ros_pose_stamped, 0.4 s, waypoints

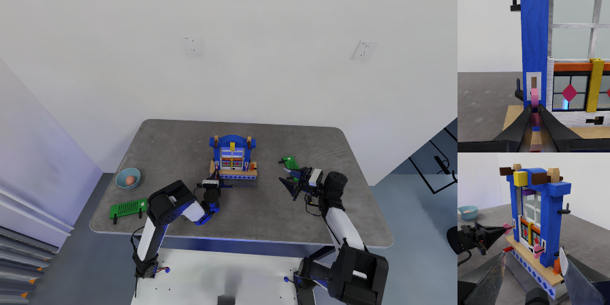R 326 -214 243, 54 83 -13, 84 -55 -3, 49. L 403 73 124, 100 1 -1, 1 -100 2, 6. Camera -105 -5 890, 64 3 -77, 5 -100 1
right_pose: {position: {x: 0.3261, y: -0.2135, z: 0.2433}, orientation: {x: -0.666, y: -0.350, z: -0.574, w: 0.324}}
right_gripper: {position: 0.0494}
left_pose: {position: {x: 0.4029, y: 0.0730, z: 0.1236}, orientation: {x: 0.709, y: 0.010, z: 0.705, w: 0.002}}
left_gripper: {position: 0.0059}

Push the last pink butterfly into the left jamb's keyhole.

right_pose: {position: {x: 0.3261, y: -0.2137, z: 0.2435}, orientation: {x: -0.666, y: -0.350, z: -0.574, w: 0.324}}
right_gripper: {position: 0.0495}
left_pose: {position: {x: 0.4148, y: 0.0732, z: 0.1246}, orientation: {x: 0.708, y: 0.006, z: 0.707, w: -0.001}}
left_gripper: {position: 0.0000}
